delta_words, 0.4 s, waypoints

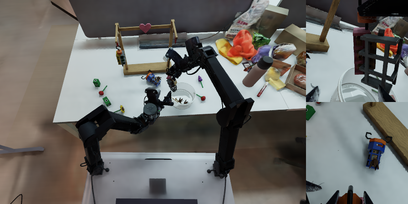R 75 644 533, -62 74 24, 46 10 88, 25. L 53 718 454, 44 9 89, 80 -49 -34, 62. Camera 865, -1 87 48, 100 1 0

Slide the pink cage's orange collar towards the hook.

R right 0 close 25 L left 5 up 2 near 13 tipaway 0 close 1
